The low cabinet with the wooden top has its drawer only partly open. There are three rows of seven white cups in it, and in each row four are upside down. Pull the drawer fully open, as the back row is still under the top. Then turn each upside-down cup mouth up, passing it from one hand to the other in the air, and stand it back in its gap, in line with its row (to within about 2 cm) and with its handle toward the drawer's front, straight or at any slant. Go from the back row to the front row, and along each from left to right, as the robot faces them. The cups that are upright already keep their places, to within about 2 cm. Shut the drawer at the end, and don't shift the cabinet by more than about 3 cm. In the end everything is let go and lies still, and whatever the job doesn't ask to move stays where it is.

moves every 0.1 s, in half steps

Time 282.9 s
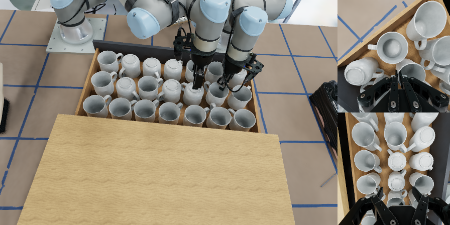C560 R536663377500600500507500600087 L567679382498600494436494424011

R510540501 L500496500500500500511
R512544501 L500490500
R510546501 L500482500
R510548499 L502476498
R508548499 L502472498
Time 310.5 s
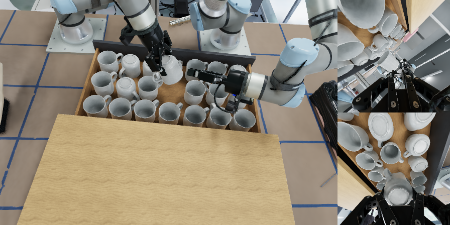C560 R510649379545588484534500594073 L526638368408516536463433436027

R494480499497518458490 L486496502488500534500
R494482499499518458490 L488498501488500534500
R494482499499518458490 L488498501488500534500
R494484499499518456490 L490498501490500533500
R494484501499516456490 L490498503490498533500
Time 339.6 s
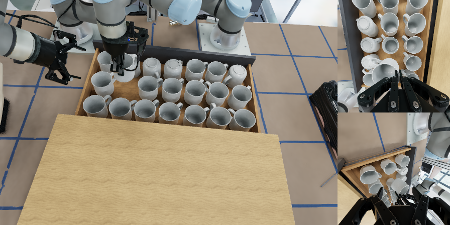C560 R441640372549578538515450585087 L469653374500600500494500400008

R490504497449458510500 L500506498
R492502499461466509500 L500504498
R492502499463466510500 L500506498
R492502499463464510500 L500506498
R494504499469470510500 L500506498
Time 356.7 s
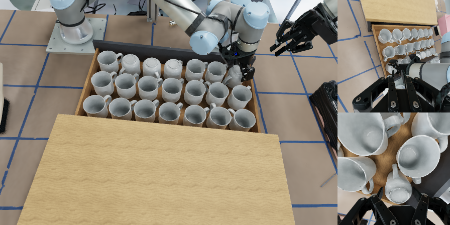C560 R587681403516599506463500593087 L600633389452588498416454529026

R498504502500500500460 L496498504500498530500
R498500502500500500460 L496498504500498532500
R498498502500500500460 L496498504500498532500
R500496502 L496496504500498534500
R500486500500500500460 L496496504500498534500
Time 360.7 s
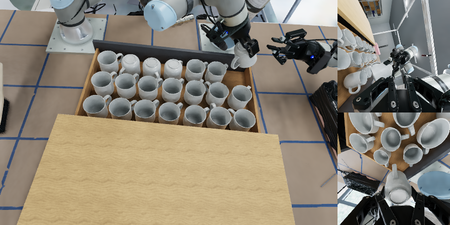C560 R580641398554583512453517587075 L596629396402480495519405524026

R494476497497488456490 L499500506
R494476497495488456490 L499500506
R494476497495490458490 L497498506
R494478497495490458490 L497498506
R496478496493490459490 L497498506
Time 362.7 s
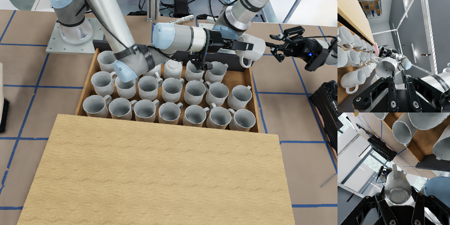C560 R578633396596523517473559576075 L595628398402479495519405524026

R496490498493498471490 L494500501
R498492498493500477490 L496500498
R498492498495500478490 L496500498
R498492498496500482490
R498494498497500488490
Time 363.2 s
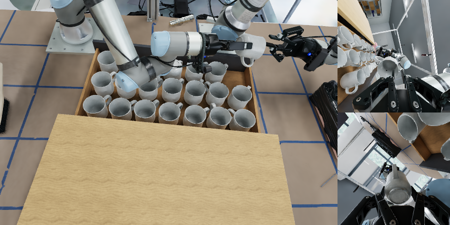C560 R578632396598511516480564574075 L594628398402479495519405524026

R498494498499500492490
R498496500
hold
hold
hold
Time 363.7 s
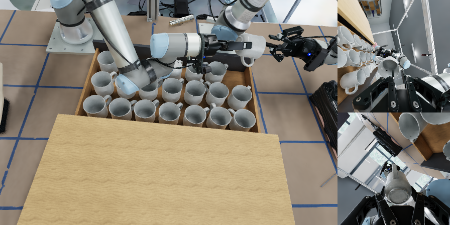C560 R578632396598508516483565574075 L594628398402479495519405524026

hold
hold
L500500500478494499500
L500498500453490497500
L500500500409480495500
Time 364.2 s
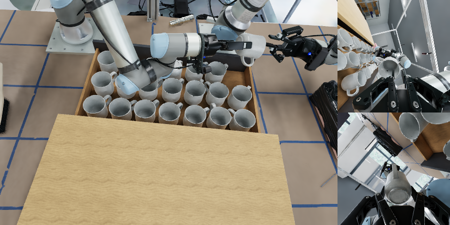C560 R578631396598508516483565574075 L594628398402479495518407532026

L500500500370472493500
L500500500340466493500
L500500500322462491500
L500500500314460492500
L500500500306458491500
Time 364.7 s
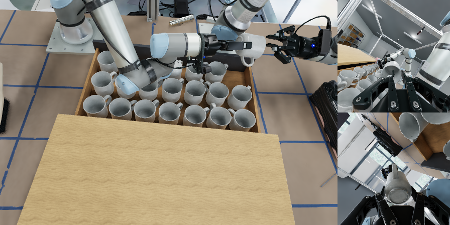C560 R578632396598508516483565574075 L594628398402479495507448585026

L500500500299458489500
L500500500291456488500
L500500500285454489500
L500500500277454488500
L500500500271452489500
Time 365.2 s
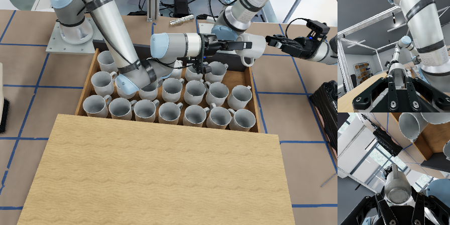C560 R578632396598508516483565574075 L594628398402479495488532594026

L500500500265450487500
L500500500257448486500
L500500500251446487500
L500500500243446486500
L500500500237444486500
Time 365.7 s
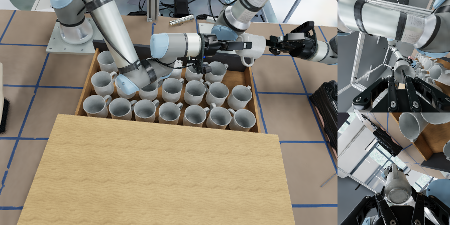C560 R578632395598508516483565574075 L594628398402479495478594525026

L500500500228442485500
L500500500223440486500
L502500498214438485500
L502500498208438486500
L502500498200436485500
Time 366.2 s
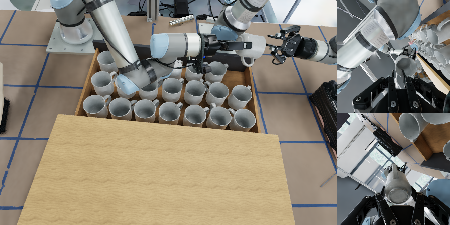C560 R578632395598508516483565574075 L594628399402479495486579441026

L502500498192434484500
L502500498186434484500
L502500500178432483500
L502500500172430484500
L502498500164428483500
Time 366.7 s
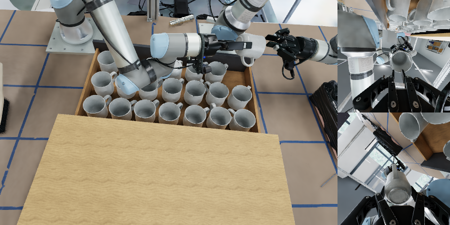C560 R578632395598508516483565574075 L594628398402479495504506400026

L502498500158428484500
L502498500150426483500
L502498500166430483500
L502498500182434485500
L502498500223442486500
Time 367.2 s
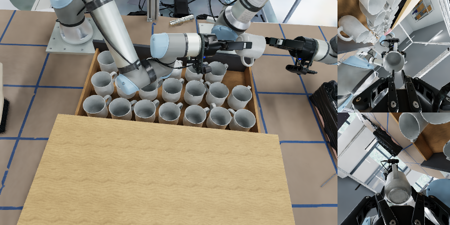C560 R578632396598508516483565574075 L594628398402479495519428434026

L502500500263450487500
L502500500304458491500
L502500502342468492500
L500500502383476496500
L500500502423484497500
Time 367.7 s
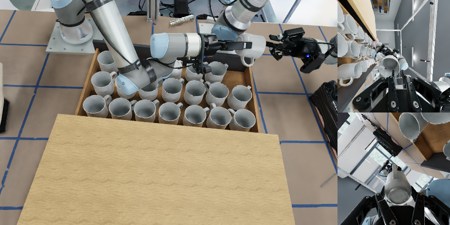C560 R578632396598508516483565574075 L594628398402479495520403510026

L500500502458492499500
L500500500480496500500
L500500500490498499500
hold
hold
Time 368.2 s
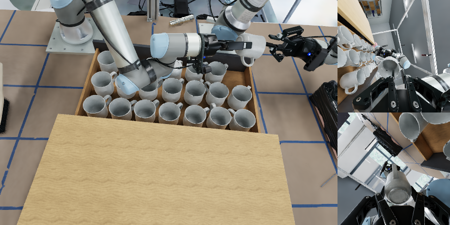C560 R578632396598508516483565574075 L594628398402479495519405524026

hold
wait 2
L492494499502502498500
L482488498504502496500
L471484497
L463484496
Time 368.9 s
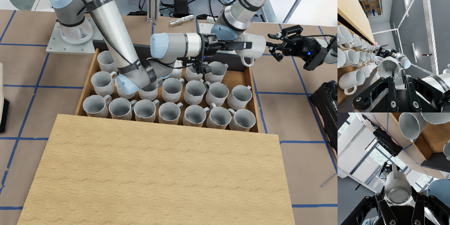C560 R578632396598508516483565574075 L592627398402481496518405524026

L457484497
L455486497
L455488497
L460490499
L464492498
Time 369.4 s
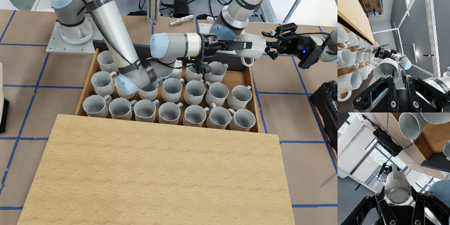C560 R578632396598508516483565574075 L586625398402481496517404523026

L474494499
L482496498
L488498499
L494498499
L496498500500500500474
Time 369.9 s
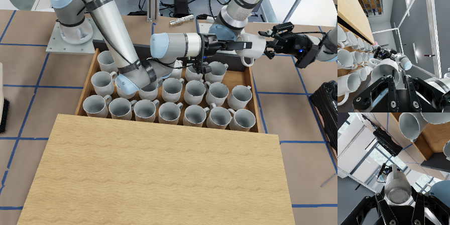C560 R578632396598508516483565574075 L583625398402481496517404523026

L498498500500500500474
L498500500500500500474
hold
L500500500500500500487
L500498500500500500491
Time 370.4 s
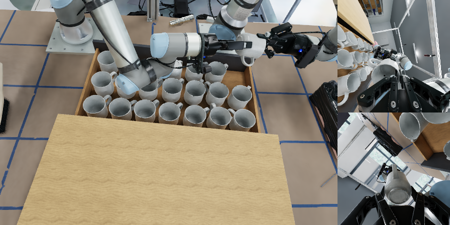C560 R578631396598508516483566574075 L583625398402482496517404523009

R500502498500500500514 L500498500500500500491
R500502498500500500513 L500498500500500500491
R488502497500500500513 L508504499
R477500495500500500513 L518510500
R467500494500500500512 L518524498
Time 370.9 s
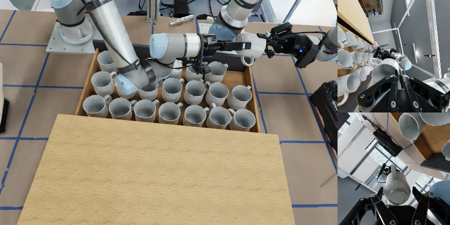C560 R577632395598508516483565574088 L583625397402481496517404523009

R459496495 L518536496
R455494493498500504500 L511544495509502491492
R453496493497500510500 L507548493516502484492
R451498494497500525500 L503552492527504473492
R451500496496500539500 L499554490536504464492
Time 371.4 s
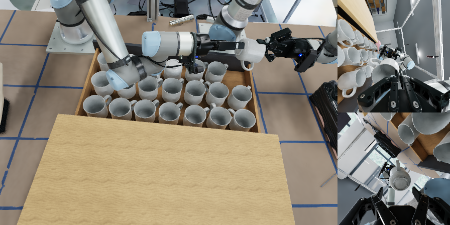C560 R571631394598511516481565573087 L585630397401485496514403519009

R451504498496500551500 L497552490543502459492
R450508500497500559500 L497552490547500454492
R450512504495500563500 L497550490549498454492
R451514508496500567500 L497548492549496452492
R453514510496502567500 L497544492549492452492
